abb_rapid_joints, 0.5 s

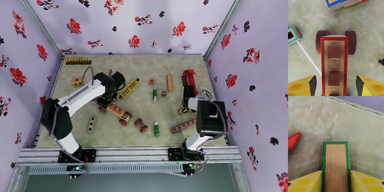R joints -4 96 38 -6 38 52, 311 -428 16, 31 -64 -71, -90 -43 -1, 31. L joints -37 102 85 -75 -15 -95, 276 146 121, 12 23 -97, 85 -53 -2, 48. Camera -121 -44 912, 48 -3 -88, -2 -100 2
T_ROB_R: MoveAbsJ [-4.3,96.0,38.2,-5.8,37.7,51.6], vmax, fine, tool0;
T_ROB_R: g_MoveTo 30.9;
T_ROB_L: MoveAbsJ [-37.3,101.5,84.7,-75.5,-14.5,-95.5], vmax, fine, tool0;
T_ROB_L: g_MoveTo 47.8;

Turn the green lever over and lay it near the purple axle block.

T_ROB_R: MoveAbsJ [-3.4,87.7,45.0,-21.9,35.2,53.0], vmax, fine, tool0;
T_ROB_R: g_MoveTo 0.0;
T_ROB_L: MoveAbsJ [-39.7,98.3,88.2,-75.6,-11.5,-81.5], vmax, fine, tool0;
T_ROB_L: g_MoveTo 57.5;
